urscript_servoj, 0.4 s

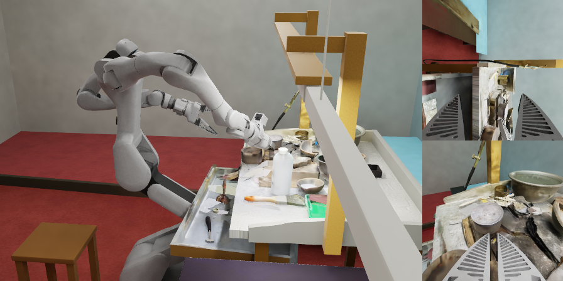R joints 31 -35 -154 -101 99 18 9, 611 19 256, 42 72 -55, 87 -50 2, 12. L joints 152 -17 -14 -163 -99 20 24, 369 255 294, 94 -2 -34, 34 0 94, 119. Camera 515 -1769 938, -9 94 -34, 100 9 0
servoj([0.5368, -0.6039, -2.6944, -1.7607, 1.7290, 0.3101, 0.1645]) # right
rq_move(230) # right
servoj([2.6589, -0.2904, -0.2373, -2.8379, -1.7195, 0.3527, 0.4237]) # left
rq_move(2) # left

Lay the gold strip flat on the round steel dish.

servoj([0.5362, -0.6034, -2.6936, -1.7589, 1.7261, 0.3059, 0.1609]) # right
rq_move(255) # right
